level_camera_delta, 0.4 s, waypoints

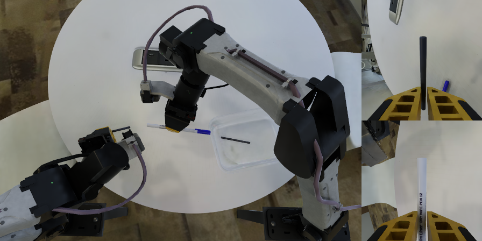R -22 594 183, -36 78 -51, 12 58 81, 8. L -184 627 170, 2 64 76, 29 73 -62, 4. Camera 710, 0 95 31, 100 0 0

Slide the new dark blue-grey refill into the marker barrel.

R491497497497499503492 L521481501504500490496
